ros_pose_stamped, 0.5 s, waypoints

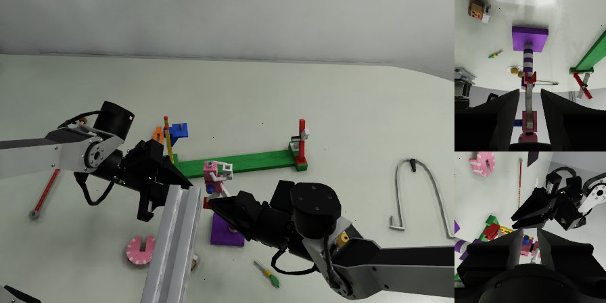R 218 9 183, 43 87 -23, -12 31 94, 19. L 272 70 139, 8 -81 -58, 99 11 -1, 28. Camera -122 -37 708, 66 5 -75, 8 -100 0
right_pose: {position: {x: 0.2181, y: 0.0090, z: 0.1831}, orientation: {x: 0.084, y: 0.780, z: 0.582, w: 0.214}}
right_gripper: {position: 0.0195}
left_pose: {position: {x: 0.2718, y: 0.0697, z: 0.1393}, orientation: {x: 0.591, y: 0.665, z: -0.310, w: 0.336}}
left_gripper: {position: 0.0277}

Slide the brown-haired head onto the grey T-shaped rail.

right_pose: {position: {x: 0.1602, y: 0.0484, z: 0.1781}, orientation: {x: -0.204, y: 0.786, z: 0.546, w: 0.204}}
right_gripper: {position: 0.0250}
left_pose: {position: {x: 0.2692, y: 0.1668, z: 0.1852}, orientation: {x: 0.377, y: 0.804, z: -0.193, w: 0.417}}
left_gripper: {position: 0.0292}
